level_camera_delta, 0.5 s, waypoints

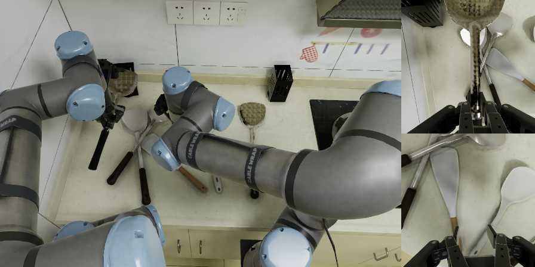R -39 888 509, 6 100 -2, 74 -3 67, 54. L -275 782 520, 0 100 0, 99 0 -12, 18. Camera 994, 0 85 53, 100 0 0

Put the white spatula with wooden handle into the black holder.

R461509471491490496501 L500500500500500500482
